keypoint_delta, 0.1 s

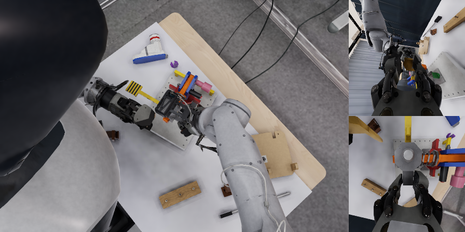R 27 974 255, -40 87 27, 53 -2 85, 28. L -71 903 226, 86 3 -51, -14 98 -17, 25. Camera 1115, 0 96 26, 100 0 0

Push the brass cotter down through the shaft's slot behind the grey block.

R504498507515500525485501477 L500500500504475504497524496
